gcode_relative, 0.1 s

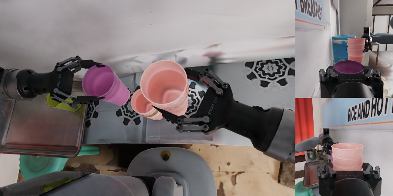R 255 -149 370, 47 88 -12, 88 -47 0, 78. L 290 -6 357, -1 -99 -13, -100 1 0, 77. Camera 132 -211 715, 29 26 -92, 1 -96 -26

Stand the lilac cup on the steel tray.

T1 G91 G1 X8.4 Y22.7 Z-4.4 A0.0 B0.0 C2.1 S39.7
T2 G91 G1 X2.7 Y24.8 Z-2.7 A-0.1 B-0.3 C1.1 S40.2
